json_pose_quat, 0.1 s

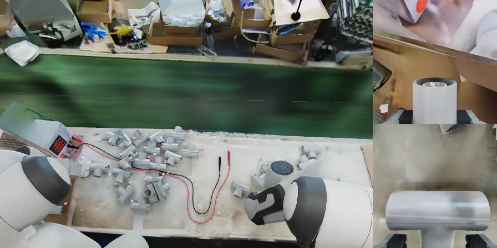R 217 -291 37, -34 -7 -94, 22 -98 0, 51. L 309 539 69, 0 0 -100, 17 -99 0, 32. Camera 57 17 1114, 44 2 -90, 3 -100 -1
{"right": {"position": [0.217, -0.291, 0.037], "rotation": [0.018, 0.978, 0.108, -0.175], "gripper": 0.051}, "left": {"position": [0.309, 0.539, 0.069], "rotation": [0.001, 0.996, 0.084, 0.000], "gripper": 0.032}}

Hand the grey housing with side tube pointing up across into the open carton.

{"right": {"position": [0.215, -0.292, 0.032], "rotation": [0.019, 0.979, 0.108, -0.174], "gripper": 0.052}, "left": {"position": [0.309, 0.540, 0.064], "rotation": [0.001, 0.996, 0.085, 0.001], "gripper": 0.027}}
